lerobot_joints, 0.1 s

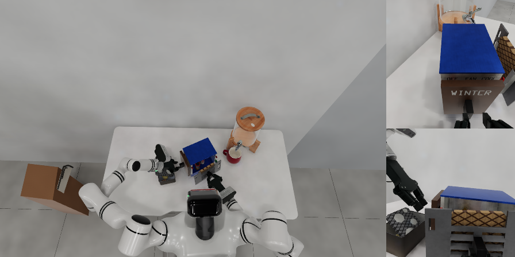R joints -19 108 -145 -89 51 -20 -43, 329 -61 129, 83 46 -31, 50 -87 5, 14. L joints -33 -73 131 86 -98 -42 46, 384 124 154, 26 -58 -77, -91 -42 1, 28. Camera -93 44 1396, 50 -1 -87, -3 -100 0
{"right_j1.pos": -18.6, "right_j2.pos": 107.9, "right_j3.pos": -145.2, "right_j4.pos": -88.8, "right_j5.pos": 51.0, "right_j6.pos": -19.8, "right_j7.pos": -42.9, "right_grip.pos": 23, "left_j1.pos": -33.4, "left_j2.pos": -73.4, "left_j3.pos": 130.7, "left_j4.pos": 85.7, "left_j5.pos": -98.0, "left_j6.pos": -41.6, "left_j7.pos": 46.3, "left_grip.pos": 45}

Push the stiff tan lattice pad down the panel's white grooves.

{"right_j1.pos": -19.3, "right_j2.pos": 111.2, "right_j3.pos": -145.9, "right_j4.pos": -85.6, "right_j5.pos": 50.7, "right_j6.pos": -23.6, "right_j7.pos": -42.4, "right_grip.pos": 0, "left_j1.pos": -34.2, "left_j2.pos": -76.4, "left_j3.pos": 130.6, "left_j4.pos": 81.2, "left_j5.pos": -99.0, "left_j6.pos": -42.1, "left_j7.pos": 50.0, "left_grip.pos": 45}
